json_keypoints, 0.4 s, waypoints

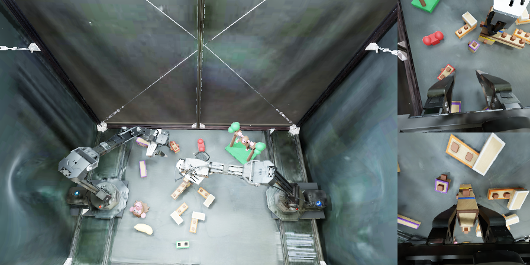R 97 45 67, 0 0 -100, -64 -77 0, 31. L 232 165 108, -16 -61 -77, -97 26 0, 46. Camera -223 8 1241, 45 -1 -89, 1 -100 2
{"right": {"points": [96.3, 45.5, 187.2, 113.1, 64.8, 67.2, 80.2, 25.6, 67.2]}, "left": {"points": [252.0, 238.9, 200.3, 200.6, 173.7, 107.6, 264.1, 156.6, 107.8]}}

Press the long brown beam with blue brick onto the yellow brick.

{"right": {"points": [95.3, 43.2, 169.1, 101.4, 46.9, 48.9, 88.6, 31.5, 49.4]}, "left": {"points": [251.9, 238.9, 200.3, 200.2, 173.8, 107.6, 264.6, 156.5, 107.7]}}
